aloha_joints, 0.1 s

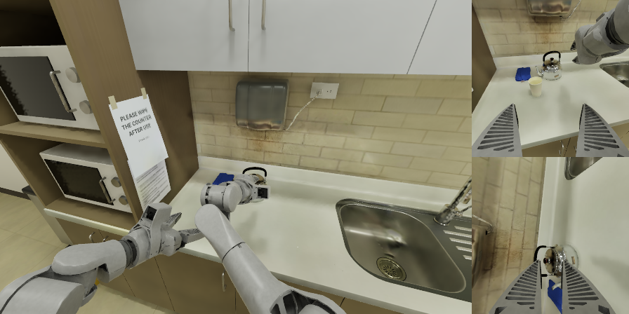R joints -31 25 -31 -69 53 51 -56, 692 -55 231, 79 -36 -50, -52 4 -85, 39. L joints 78 19 -12 -147 -10 57 -27, 497 169 229, 77 -40 -50, -46 -89 0, 119. Base. Camera 54 22 732, 87 1 -50, 0 -100 -1
[1.357, 0.331, -0.210, -2.571, -0.181, 1.000, -0.479, 0.99, -0.544, 0.438, -0.534, -1.212, 0.933, 0.895, -0.984, 0.32, 0.000, 0.000, 0.000]

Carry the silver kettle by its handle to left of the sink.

[1.357, 0.331, -0.210, -2.570, -0.181, 1.000, -0.479, 0.99, -0.545, 0.438, -0.533, -1.213, 0.932, 0.894, -0.983, 0.33, 0.009, -0.003, 0.008]
